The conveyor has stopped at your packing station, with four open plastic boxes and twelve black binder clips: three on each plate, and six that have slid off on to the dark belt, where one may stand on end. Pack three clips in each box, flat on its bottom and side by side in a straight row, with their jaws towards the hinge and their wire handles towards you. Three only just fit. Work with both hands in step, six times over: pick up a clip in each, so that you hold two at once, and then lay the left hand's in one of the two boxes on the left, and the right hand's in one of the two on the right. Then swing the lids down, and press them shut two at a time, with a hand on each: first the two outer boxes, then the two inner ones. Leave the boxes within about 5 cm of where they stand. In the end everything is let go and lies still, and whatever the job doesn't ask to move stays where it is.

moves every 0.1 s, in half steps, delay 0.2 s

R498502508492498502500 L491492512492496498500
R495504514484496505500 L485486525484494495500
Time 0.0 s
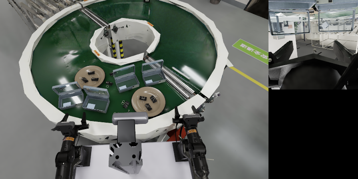C558 R568683338497512599400502497086 L413684330492514599400497492086

R489502524478494507500 L470472547476488493500
R485486529478492509500 L459442564478484491500
R489470524488494505500 L465434554490486494500
R487468525490494506488 L463434560492488492488
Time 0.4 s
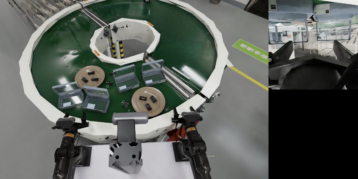C558 R566688340495526596400499495086 L411688333488530595401497489086

R485474525486494505488 L459440566490488490488
R483480529482494507493 L454436576486488489494
R477482529480496507487 L448438578484490489487
R473486529478496509488 L446444578485492487488
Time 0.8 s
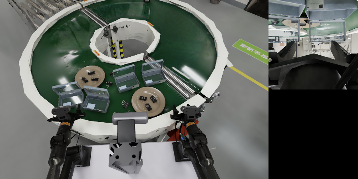C558 R564688343492537593400496493075 L405682341482540590402499481075

R469486529478498509493 L446448580485492487494
R477484521486500505500 L467456559492496490500
R473484523486502503487 L467456559490494490487
R467486525484504503488 L461458562487492487487
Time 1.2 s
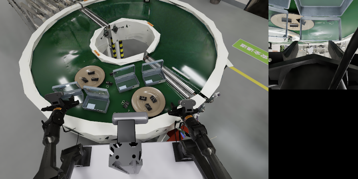C558 R559689347486550585401489490063 L395678353479554582403502475063

R461486530480506503493 L451450572485490485494
R479482525490508502500 L464456550492492490500
R473486525488508499487 L466456550490492490487
R461498524482508497488 L461454558488490489487
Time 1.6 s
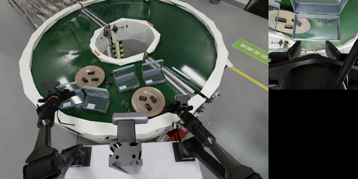C558 R552689350484560579401485492051 L389676362480564575404504471051

R449498528478510497493 L453448570485488487494
R471492523486510497500 L466454548490490492500
R469494521488510495500 L466460546490490492500
R461498522486512493500 L461462554486488491500
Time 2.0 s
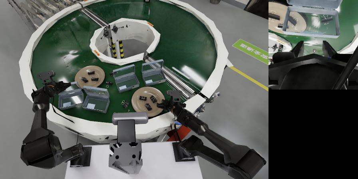C558 R544692352484568572402483495039 L383675371480572567406505467039

R449502524482514495500 L455460564484486489500
R447502526482514493500 L453472562482482489500
R445502526482514493500 L455484556480482489500
R449502524482516493500 L460488550482482489500
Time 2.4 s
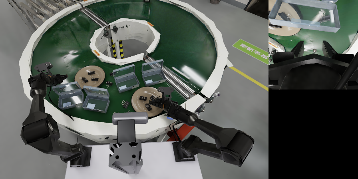C558 R533695354486576564402483499039 L376676381480580557408505461039

R451500522484516493500 L464498538484482491500
R457498518486514493500 L469500527486484493500
R467494517490514494500 L473496517490484494500
R479488515492512494500 L480484509492488496500
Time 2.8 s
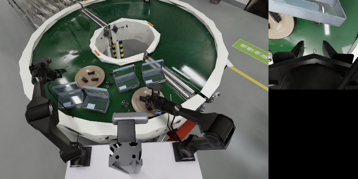C558 R521699358490583555402484506039 L369685391481588543412504452039

R487482513494510494500 L486474499496488498500
R496478510496508492500 L490466492500490500500
R500476508498508492500 L493460488502490500500
R504474506500506492500 L492454490502492500500
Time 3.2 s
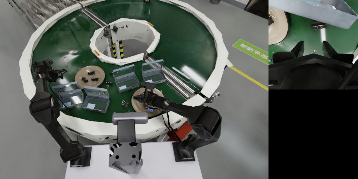C558 R513702359492587549402484512039 L366694394483592534415503448039

R508472506500506492500 L492452490502492500500
R510470508500506494500 L495450488502492500500
R510470508500506494500 L495448488504492500500
R510470506502504494500 L495448488504492500500
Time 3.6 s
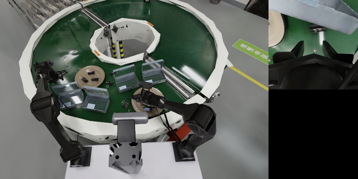C558 R510704360493589546402486514039 L364697394483594531416503446039

R514468505502504492500 L496444490504494502500
R518466505504504492500 L498438490506496502500
R522464503504504492500 L500432490506496502500
R524464503504502494500 L500430490506496502500
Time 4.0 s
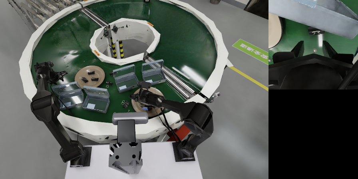C558 R508705361494589544402486515039 L364700394483594529417503444039

R524462503506504494500 L501430488506496502500
R522462503506502494500 L503432488506496502500
R520466503506502494500 L503440488506496502500
R516474505504502496500 L500456492506498502500
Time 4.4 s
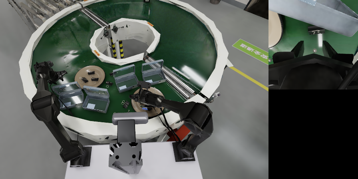C558 R508704360495590544402487516039 L364698394483594529417503444039

R512486503 L500476496
R508494502 L500494498
hold
hold
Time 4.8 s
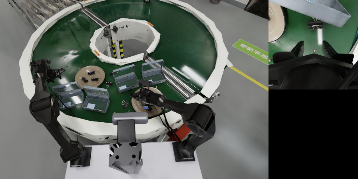C558 R510700361496589546402487517039 L364691393482593531418503443039

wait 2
R502514506498502496500 L500524502494500498500
R501524512496502494500 L500546502490500496500
R503532516494504494500 L500566502486500495500
R505536516494506494500 L500572502486500493500
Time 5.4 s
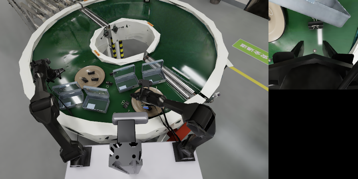C558 R510701361497589546402488516039 L364692393482594531418503443039

R503528512494504494500 L500554500490500496500
R502524510496504496500 L500546500490500496500
R502522510496504496500 L500540502492500498500
R504522508496504496500 L500540502492500496500
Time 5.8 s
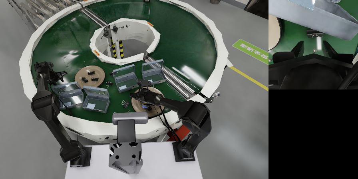C558 R510705363501590544402492517039 L363701392485596524418502443039

R506520508496504498500 L500536500494500498500
R506516508 L500530502494500498500
R504516508498504498500 L500526502
R502514506 L502524500
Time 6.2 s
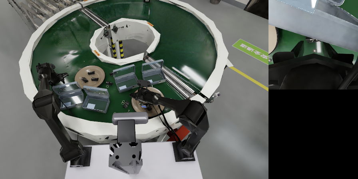C558 R510707364503590543402494518039 L363706393486597521418501442039

R500514506498502498500 L502522500496500498500
R500514506 L500524500494500498500
R502514506496504500500 L502526498494500498500
R502510504 L502518498
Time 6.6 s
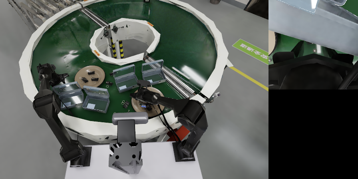C558 R511709365504591542402496519039 L363709393487597520418501443039

R502508504 L502510496
R500506500 L502508496
R502508498 L502508496
R502506498 L502508496
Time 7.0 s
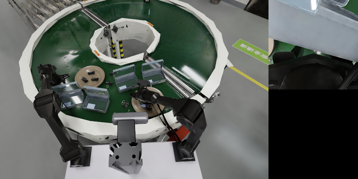C558 R511710366505591542402496519039 L363711393487597519418500442039

R500508498 L502508498
R500506498 L502506498
R500504498 L502504498
hold
hold
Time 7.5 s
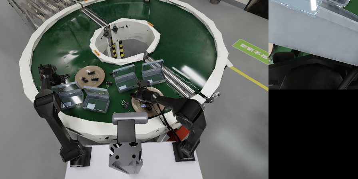C558 R511710365505591541402496520039 L363712393487597518418500443039

hold
hold
hold
hold
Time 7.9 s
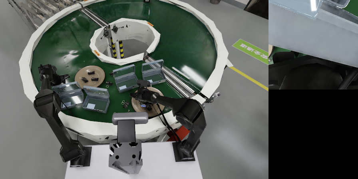C558 R511710365505591541402496520039 L363712392487598518418500442039

R500500500500500500462 L498498500500500500462
R500500500500500500462 L500498500500500500462
R500500500500500500477 L500500500500500500477
R500500500500500500482 L500500500500500500482
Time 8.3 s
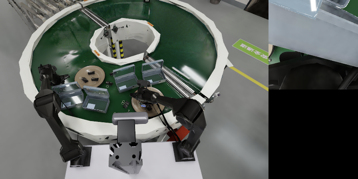C558 R511710365505591541402496520019 L363711392487598518418500442020

R500500500500500500482 L500500500500500500482
R500500500500500500482 L500500500500500500482
R500490500 L498482508506502502490
R500482502502500500490 L493464516510502504490
R498470504502498498490 L488444538516506509490
R498462504504496498490 L483428555522508511490
R498466502 L488442545518508509490
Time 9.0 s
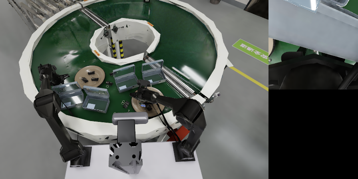C558 R511710366505591541402496521019 L363710394487597520418500442020

R492468504504494500490 L494446542516512509490
R488466505504492500490 L500440542518514511490
R484464507506490500490 L502432546519516513490
R480464509508488500490 L513418529520516511490
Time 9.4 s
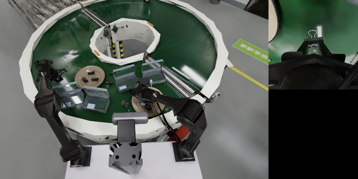C558 R510706367505591542402497519019 L360700401482594529417501445020

R475464513508486500490 L524412509518516511490
R473464515510486498490 L528408495516514509490
R471464517512484499490 L535406482516514507490
R469470519512484499490 L539414470514512505490
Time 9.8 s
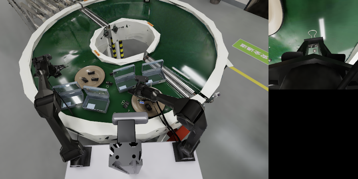C558 R507701369503590544401495515019 L360690403480591537413501450020

R471472521512484497490 L542424464510512504490
R467472525514482499490 L546432460510512504490
R465472524516482499490 L548438454510512504490
R463472524516482499490 L548446452508512502490
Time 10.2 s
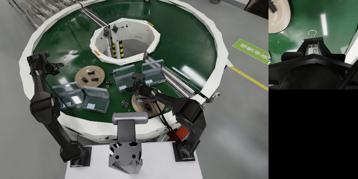C558 R503698372500588548400495509019 L365678397479589541411500454020

R457472528518482501490 L546450454510512502490
R453472530518480501490 L548456452508512502490
R453472530518480501490 L548464450508512502490
R451472530518480501490 L550474450506512502490
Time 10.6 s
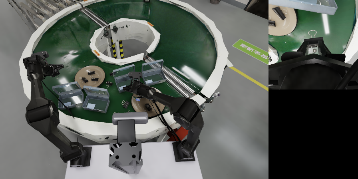C558 R499696375497585552400496502019 L372669386480588543409500458020

R449470532518480501490 L552484446504514502490
R449470532518482501490 L552490450502514502490
R449468532520480501490 L552502448500516502490
R449466530520480501490 L550514446496514500490
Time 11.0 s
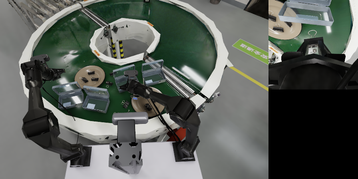C558 R493695379494582557400497494019 L380663374481587545407499462020

R449464530520480503490 L548524448494514500490
R451464528520480503490 L548540452490514498490
R451466526520480503490 L546554458488516497490
R453466522520478505490 L544562462486516495490
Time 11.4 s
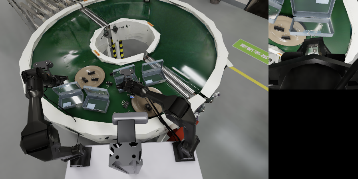C558 R487694384491579560401498487019 L388663362483588544405498468020

R457466518520478505490 L537578484486516495490
R459466512520478505490 L532590505488516495490
R461468510518480505490 L527594521488516495490
R466478508518480507490 L522594537490514496490
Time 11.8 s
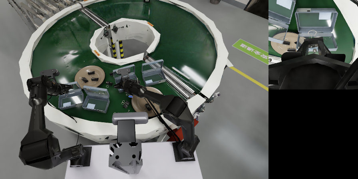C558 R482694387486576564402499479019 L394672354487592538403497474020

R470486509516482507490 L516590545492512496490
R472488507516484507490 L514586545492510496490
R474484505514488507490 L512574541494508496490
R476482505514490507490 L510562535494508496490
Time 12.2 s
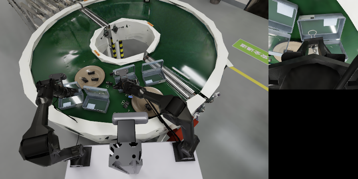C558 R479696388480572566404501471019 L397684357490593534402497481020

R478482505512490507490 L511556531496508496490
R480482503510490506490 L511550527496506496490
R480480501510492508490 L511546523496506496490
R482480501510492508490 L509542520496504496490
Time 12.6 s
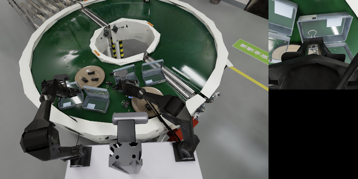C558 R478698389479570568405501469019 L397690360492594533402497483020

R482478501508492508490 L509542520496504496490
R482478501508492506490 L509542520496504496490
R484478503508492506490 L509542520496506496490
R486476501508494506490 L509536516496506496490
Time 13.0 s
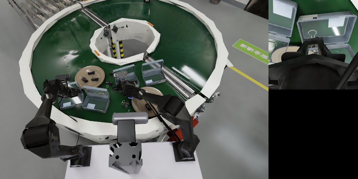C558 R477699390477569569405501468019 L397693361492594533401498483020

R488474501508494506490 L509530512496504498490
R490472502508496506490 L510526510
R490472500506496506490 L508524508
R490470500506496506490 L506524508
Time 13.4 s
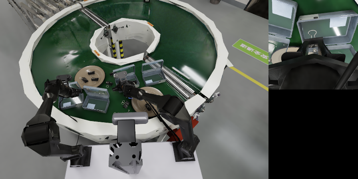C558 R476700390476569569406501467019 L398694363493594532401498485020

R490470500506496506490 L506524508
R490472500506496504490 L506520506
R492476500504496504490 L504512504
R494484500 L502506502
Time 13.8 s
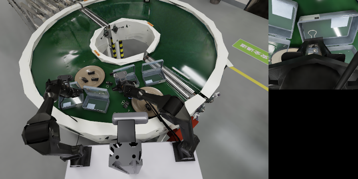C558 R475699390475568569406500466019 L398696363493595531401498486020

R496490498
R498496500
hold
hold
